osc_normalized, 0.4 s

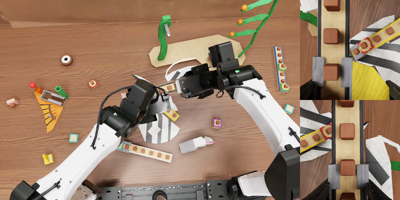R 359 -91 178, 31 54 -78, 85 22 49, 38. L 306 42 172, 54 -27 -80, -84 -22 -50, 73. Camera 44 46 888, 34 -2 -94, -6 -100 0

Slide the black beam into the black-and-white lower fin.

[-0.014, 0.027, 0.002, 0.016, 0.009, 0.020, 1.00, 0.032, -0.013, -0.008, -0.073, -0.023, -0.099, 0.32]
